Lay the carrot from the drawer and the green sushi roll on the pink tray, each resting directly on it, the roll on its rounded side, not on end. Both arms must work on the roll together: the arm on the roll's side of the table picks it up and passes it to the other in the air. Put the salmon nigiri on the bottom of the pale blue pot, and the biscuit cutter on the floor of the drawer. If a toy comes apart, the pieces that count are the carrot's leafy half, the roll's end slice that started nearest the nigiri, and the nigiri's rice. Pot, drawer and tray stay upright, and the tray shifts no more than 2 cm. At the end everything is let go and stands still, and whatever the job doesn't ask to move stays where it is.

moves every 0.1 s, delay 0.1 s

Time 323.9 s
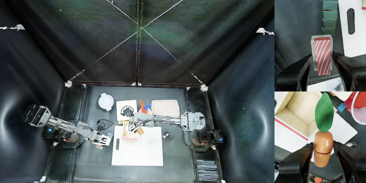C565 R509768308505600499577497564034 L446780288501600498598499479036

R530488504501501504490 L497502532500493500490
R530489506500501504490 L496502532500493500490
R534490508500501504490 L496502536500493501490
R540491509501501504490 L497502542500491501490
R530491507501501504490 L497502532499493501490
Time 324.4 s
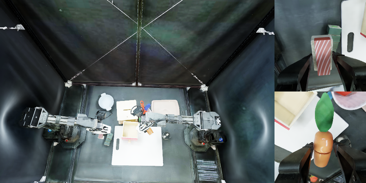C565 R524767309504600499577498564034 L446780304501600499599499490036

R528493511501501503490 L497502532499494501490
R532496516 L499502535499493501490
R536496520 L499501541500491501490
R527496516501501503490 L500501532500493500490
R524497520501501503490 L500501532500493500490
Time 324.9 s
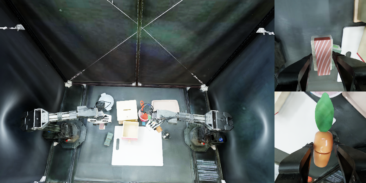C565 R539767313503600499577499564034 L446780319500600499600500501036

R525499525 L501500536500493500490
R528499532 L501500542500492500490
R521498526 L501500533500493500490
R517499527 L501500533500493500490
R516500531 L502500536500493499490
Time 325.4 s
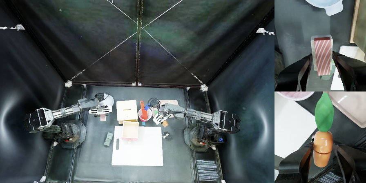C565 R549769323502600499577499564034 L446780334500600499599500511036

R518500538 L500500543500492499490
R514499530 L500500533500494500490
R513500530 L501500533500494500490
R513501532 L501500536500493500490
R515502539 L500500543500491499490
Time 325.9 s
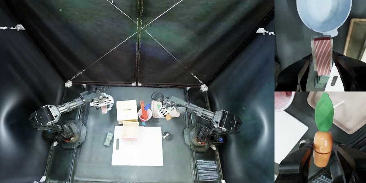C565 R556770336501600499576500565034 L447780349500600499598500520036

R512503531 L499499534500493499490
R508512528 L500507529500495499490
R505520528 L501514527500495499490
R505527531 L501519530501494500490
R505519524 L499514522501495500490
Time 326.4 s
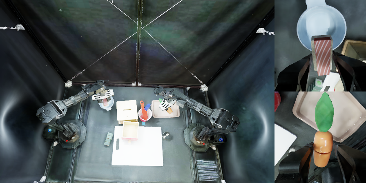C565 R560776349500600499577500564034 L447784363500600498596501530036

R501520516 L499511513
R497522511 L500509506
R496523509 L500509504
R498520508 L498509503
R498516508 L497509502
